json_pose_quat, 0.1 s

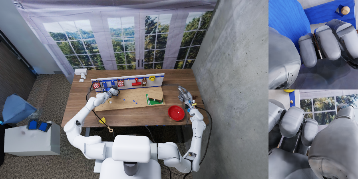R 560 -406 318, 55 80 23, -69 29 66, 59, tips -63 -123 245, -60 -194 245, -21 -128 155, -1 -126 152, 16 -134 143. L 673 229 109, 72 50 -48, 59 -81 5, 83, tips -84 126 216, -86 226 214, -33 154 119, -11 157 116, 4 170 108. Camera -157 -15 1381, 55 0 -83, 1 -100 0
{"right": {"position": [0.560, -0.406, 0.318], "rotation": [0.514, -0.067, 0.616, 0.593], "gripper": 0.059, "thumb": [-0.063, -0.123, 0.245], "index": [-0.060, -0.194, 0.245], "middle": [-0.021, -0.128, 0.155], "ring": [-0.001, -0.126, 0.152], "little": [0.016, -0.134, 0.143]}, "left": {"position": [0.673, 0.229, 0.109], "rotation": [0.139, -0.814, -0.279, -0.491], "gripper": 0.083, "thumb": [-0.084, 0.126, 0.216], "index": [-0.086, 0.226, 0.214], "middle": [-0.033, 0.154, 0.119], "ring": [-0.011, 0.157, 0.116], "little": [0.004, 0.170, 0.108]}}

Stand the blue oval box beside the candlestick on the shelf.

{"right": {"rotation": [0.514, -0.066, 0.616, 0.593], "gripper": 0.060, "thumb": [-0.062, -0.124, 0.245], "index": [-0.060, -0.193, 0.245]}, "left": {"position": [0.676, 0.228, 0.102], "rotation": [0.138, -0.814, -0.279, -0.491], "gripper": 0.041}}
